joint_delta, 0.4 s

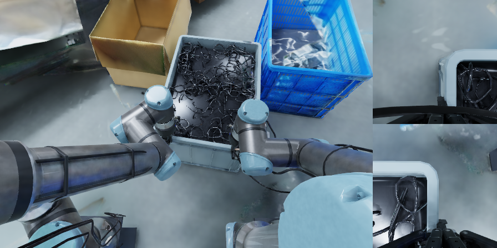R joints 89 -87 146 -150 -90 -81, 326 -180 353, 0 1 -100, -98 17 1, 0. L joints 41 -76 133 -146 -90 51, 372 80 352, -1 0 -100, 99 -17 -1, 0. Camera 52 -19 1126, 45 3 -89, 1 -100 -3

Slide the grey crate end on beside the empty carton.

R497511488498499498500 L508509486502501507500
